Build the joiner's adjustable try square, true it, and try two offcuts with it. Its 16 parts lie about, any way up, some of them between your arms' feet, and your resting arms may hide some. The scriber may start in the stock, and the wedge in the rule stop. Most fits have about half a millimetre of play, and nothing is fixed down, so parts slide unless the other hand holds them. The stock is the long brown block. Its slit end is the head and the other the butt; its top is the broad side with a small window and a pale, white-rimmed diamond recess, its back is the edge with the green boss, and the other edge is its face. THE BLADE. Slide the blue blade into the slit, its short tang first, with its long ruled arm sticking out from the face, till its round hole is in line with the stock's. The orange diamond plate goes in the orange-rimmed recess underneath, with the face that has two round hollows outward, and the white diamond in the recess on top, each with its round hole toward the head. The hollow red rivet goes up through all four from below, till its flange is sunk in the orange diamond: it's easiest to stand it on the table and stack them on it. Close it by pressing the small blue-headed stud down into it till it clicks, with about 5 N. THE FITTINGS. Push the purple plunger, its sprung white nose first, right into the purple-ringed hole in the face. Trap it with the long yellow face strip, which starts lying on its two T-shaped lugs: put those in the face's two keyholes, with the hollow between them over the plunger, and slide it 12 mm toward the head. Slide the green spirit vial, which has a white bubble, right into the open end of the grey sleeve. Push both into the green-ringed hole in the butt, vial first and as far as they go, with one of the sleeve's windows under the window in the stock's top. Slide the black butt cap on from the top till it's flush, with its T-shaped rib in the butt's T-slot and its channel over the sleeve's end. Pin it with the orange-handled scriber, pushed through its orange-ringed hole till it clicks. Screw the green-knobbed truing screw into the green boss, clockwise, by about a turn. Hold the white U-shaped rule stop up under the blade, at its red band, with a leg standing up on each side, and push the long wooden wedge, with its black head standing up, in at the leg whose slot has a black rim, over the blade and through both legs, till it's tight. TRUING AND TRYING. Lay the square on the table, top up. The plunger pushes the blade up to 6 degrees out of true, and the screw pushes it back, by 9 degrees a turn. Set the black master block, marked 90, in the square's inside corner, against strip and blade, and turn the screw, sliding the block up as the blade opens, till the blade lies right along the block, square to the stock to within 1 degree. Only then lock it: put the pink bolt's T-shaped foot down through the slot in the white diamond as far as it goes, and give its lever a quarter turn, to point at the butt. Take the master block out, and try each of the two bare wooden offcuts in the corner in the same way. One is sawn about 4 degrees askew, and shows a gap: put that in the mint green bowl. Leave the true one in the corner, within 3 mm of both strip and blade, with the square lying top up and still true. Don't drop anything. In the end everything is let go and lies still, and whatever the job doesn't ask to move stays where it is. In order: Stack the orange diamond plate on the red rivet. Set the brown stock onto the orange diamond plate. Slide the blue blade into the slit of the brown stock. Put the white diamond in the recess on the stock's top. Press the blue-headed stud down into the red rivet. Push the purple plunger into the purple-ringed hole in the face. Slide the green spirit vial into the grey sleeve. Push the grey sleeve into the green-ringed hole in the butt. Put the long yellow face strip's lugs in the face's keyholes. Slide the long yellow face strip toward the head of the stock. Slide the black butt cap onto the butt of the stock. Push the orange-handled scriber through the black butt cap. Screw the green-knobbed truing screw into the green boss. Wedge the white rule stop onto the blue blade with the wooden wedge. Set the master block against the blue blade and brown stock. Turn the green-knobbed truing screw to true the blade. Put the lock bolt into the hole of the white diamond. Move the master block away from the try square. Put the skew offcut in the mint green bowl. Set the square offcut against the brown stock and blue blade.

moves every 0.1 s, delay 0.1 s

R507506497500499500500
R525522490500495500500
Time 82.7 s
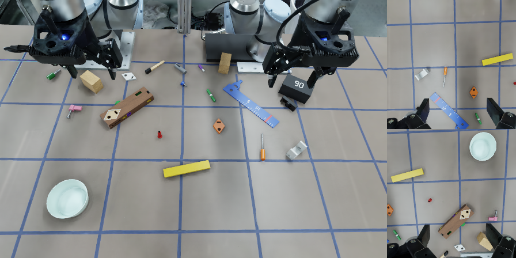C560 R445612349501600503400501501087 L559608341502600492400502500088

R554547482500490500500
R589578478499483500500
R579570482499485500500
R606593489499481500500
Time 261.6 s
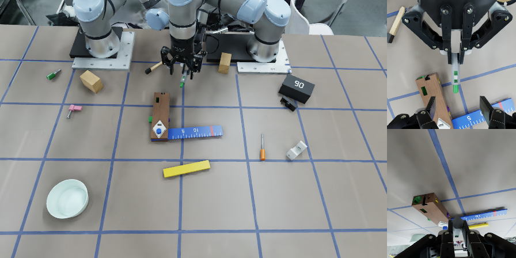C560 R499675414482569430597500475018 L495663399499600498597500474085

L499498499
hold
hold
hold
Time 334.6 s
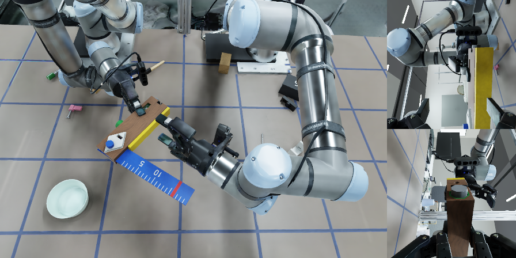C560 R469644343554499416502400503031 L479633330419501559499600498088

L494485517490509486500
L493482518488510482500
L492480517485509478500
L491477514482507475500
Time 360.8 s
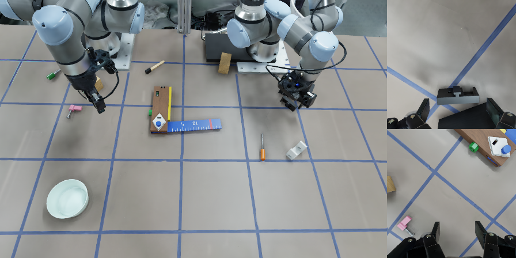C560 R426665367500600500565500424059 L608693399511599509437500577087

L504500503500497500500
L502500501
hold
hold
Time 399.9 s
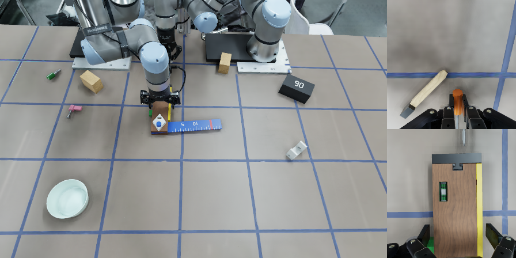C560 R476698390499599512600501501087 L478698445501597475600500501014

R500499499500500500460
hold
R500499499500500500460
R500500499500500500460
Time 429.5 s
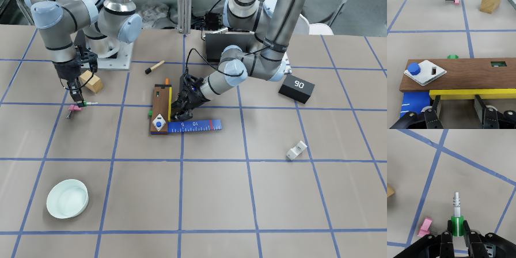C560 R408681378501596472534473410019 L486697383433574500500500600056

R573532494494515486490
R580532500495516484490
R583531508495516483490
R581528514497515483490
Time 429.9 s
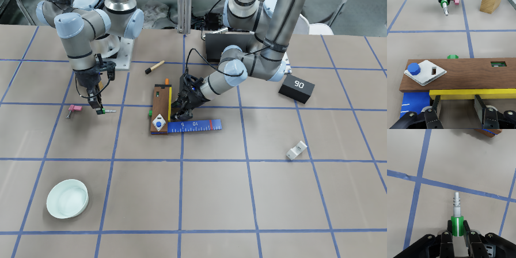C560 R425689376508594466519465408019 L486697383433574500500500600056

R574524518498513484490
R562519519499511486490
R546513516499508490490
R529508512500505493490
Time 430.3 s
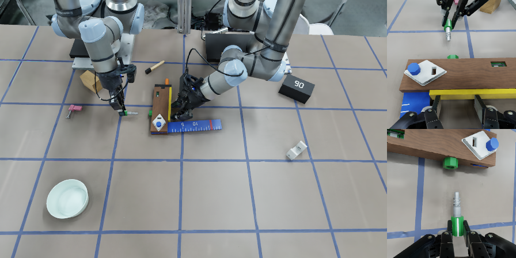C560 R441694379516592463506462408019 L486697383433574500500500600056

R517504507500503496490
R508502504
R504501502
hold
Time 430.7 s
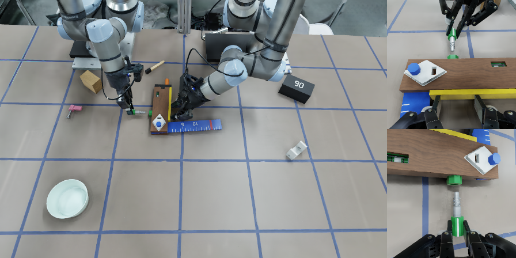C560 R447695382518591463501462408019 L486697383433574500500500600056

hold
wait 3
R502502500
R504504500
R507505500
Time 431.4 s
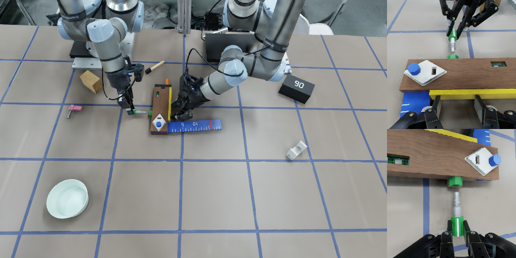C560 R447696382519591463501462408019 L486697383433574500500500600056

R508506500
R510504499
R510503499
R508501499
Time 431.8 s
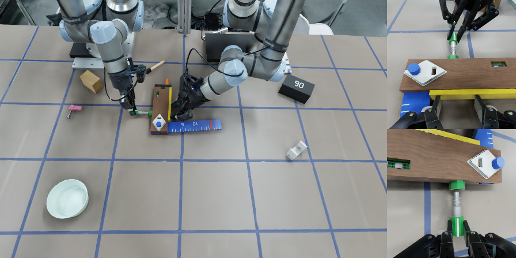C560 R449697382519591463501462407019 L486697383433574500500500600056

R508500499
R508500499
R507500499
R507500499
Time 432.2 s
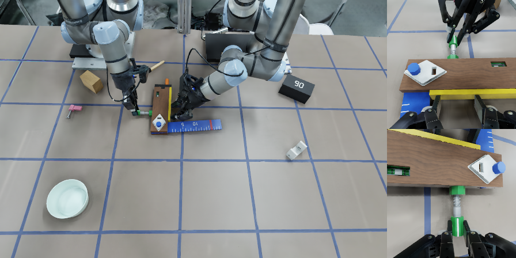C560 R451697382519591463501462407019 L486697383433574500500500600056

R507500499
R506500499
R506499499
R506499500
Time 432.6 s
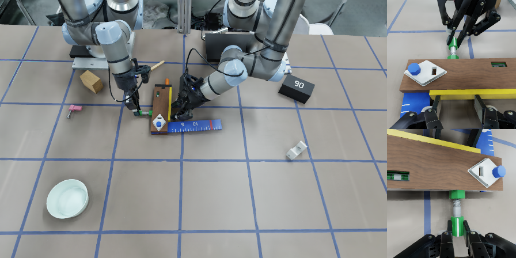C560 R453697382519591463501462408019 L486697383433574500500500600056

R505500500
R505500500
R505500500
R504500499
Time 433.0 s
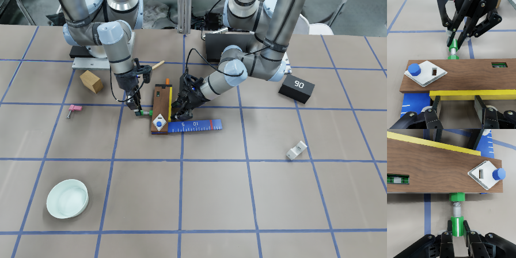C560 R454697382519591463501462408019 L486697383433574500500500600056

R504499499
R504499499
R504499499
R504500499
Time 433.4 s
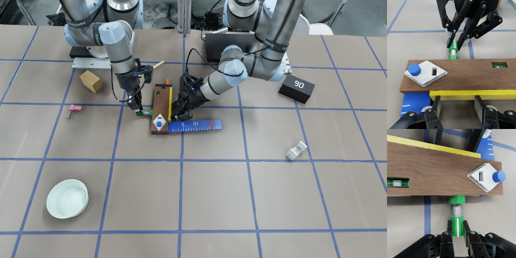C560 R455697382519591463501462408019 L486697383433574500500500600056

R504500499
R504500500
R505499500
R500500500
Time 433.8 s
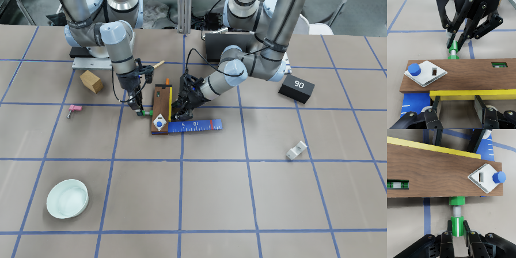C560 R456697382518591463501462408019 L486697383433575500499500600056

hold
R499500500
hold
hold
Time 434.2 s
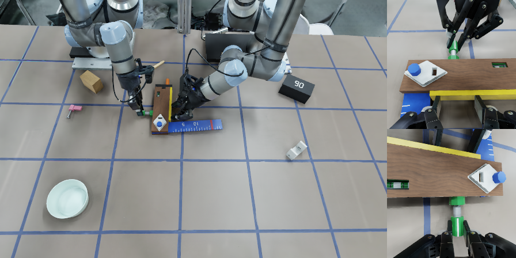C560 R456697382518591463501462408019 L486697383433575500499500600056

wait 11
R501500499
R502500499
R503500499
R504500499
R505500499
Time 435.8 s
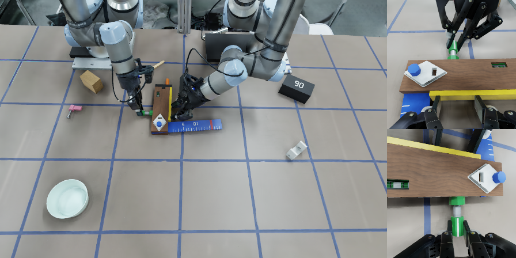C560 R455697382518591463501462408019 L486697383433574500500500600056

R505500499
R500500500
hold
hold
